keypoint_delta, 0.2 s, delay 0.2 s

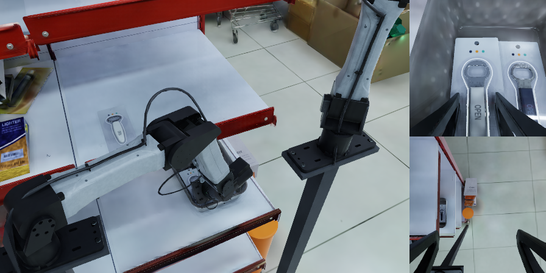R 332 267 860, -18 89 42, 92 0 40, 98. L -12 884 678, -34 71 62, 89 2 46, 45. Camera 915, 0 70 72, 100 0 0

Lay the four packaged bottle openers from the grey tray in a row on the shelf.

R500500500 L498503503502494507494494502
